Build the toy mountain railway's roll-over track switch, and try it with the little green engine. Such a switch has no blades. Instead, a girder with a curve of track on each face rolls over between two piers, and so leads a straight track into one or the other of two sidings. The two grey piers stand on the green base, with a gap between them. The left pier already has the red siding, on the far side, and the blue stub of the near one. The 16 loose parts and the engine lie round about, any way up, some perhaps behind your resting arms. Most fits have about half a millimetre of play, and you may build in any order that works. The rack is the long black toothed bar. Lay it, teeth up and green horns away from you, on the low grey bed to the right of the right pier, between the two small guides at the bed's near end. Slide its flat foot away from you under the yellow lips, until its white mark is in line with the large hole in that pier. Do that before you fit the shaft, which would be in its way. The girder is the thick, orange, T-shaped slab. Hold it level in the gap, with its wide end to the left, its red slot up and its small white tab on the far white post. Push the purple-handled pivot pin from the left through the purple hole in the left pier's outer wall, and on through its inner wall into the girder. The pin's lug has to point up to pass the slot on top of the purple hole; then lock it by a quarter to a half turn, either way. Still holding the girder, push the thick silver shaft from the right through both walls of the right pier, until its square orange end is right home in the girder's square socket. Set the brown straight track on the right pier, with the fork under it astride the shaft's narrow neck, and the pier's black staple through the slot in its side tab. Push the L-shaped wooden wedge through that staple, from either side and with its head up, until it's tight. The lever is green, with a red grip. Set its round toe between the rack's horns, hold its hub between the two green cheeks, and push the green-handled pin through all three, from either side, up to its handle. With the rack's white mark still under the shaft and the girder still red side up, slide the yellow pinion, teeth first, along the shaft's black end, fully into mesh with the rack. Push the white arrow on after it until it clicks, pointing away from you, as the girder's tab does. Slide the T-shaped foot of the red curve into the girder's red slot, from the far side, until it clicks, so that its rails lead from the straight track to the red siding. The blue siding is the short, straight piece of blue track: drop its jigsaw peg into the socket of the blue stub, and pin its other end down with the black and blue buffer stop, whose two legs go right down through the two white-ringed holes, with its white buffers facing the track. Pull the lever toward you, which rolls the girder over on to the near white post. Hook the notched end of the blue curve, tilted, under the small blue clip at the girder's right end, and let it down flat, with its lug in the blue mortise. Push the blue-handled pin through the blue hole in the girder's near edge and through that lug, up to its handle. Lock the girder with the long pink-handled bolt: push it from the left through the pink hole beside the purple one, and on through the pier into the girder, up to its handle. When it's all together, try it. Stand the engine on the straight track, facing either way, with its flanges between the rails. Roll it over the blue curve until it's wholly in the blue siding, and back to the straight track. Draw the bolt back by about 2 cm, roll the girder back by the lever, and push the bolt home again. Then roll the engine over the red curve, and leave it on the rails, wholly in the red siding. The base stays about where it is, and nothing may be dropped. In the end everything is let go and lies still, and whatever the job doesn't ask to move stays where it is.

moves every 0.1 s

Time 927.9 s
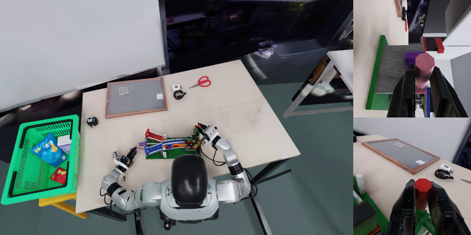C559 R520734376432510572570482569015e568742302 L441756353550498587501400498014e439740286

R500499506489500500500
R500499506489500500500
R500500505489500500500
R501500505489500501500
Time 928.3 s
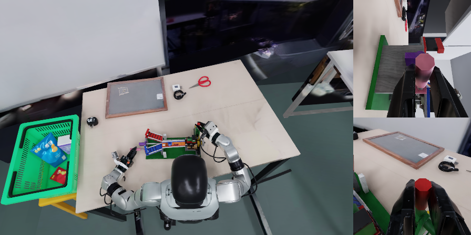C559 R520734378432519571570491571015e569740307 L441756353550498587501400498014e439740286

R501500505489500500500
R501500506489500500500
R501501506489500501500
R501501506488500501500
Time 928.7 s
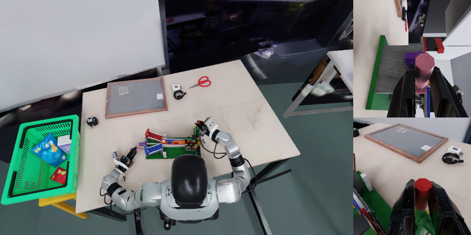C559 R520734379432528567570499571015e568737311 L441756353550498587501400498014e439740286

R502501506488500501500
R501501506488500501500
R501501506489501501500
R501501506488501501500
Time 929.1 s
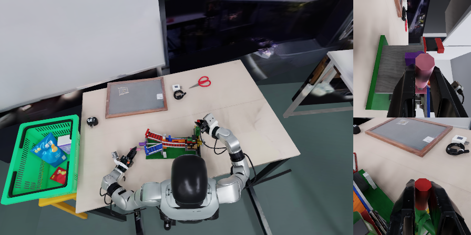C559 R520735381432536563570508571015e567734316 L441756353550498587501400498014e439740286

R502501506488501501500
R502501506488500501500
R502502506489500501500
R501502506489501501500
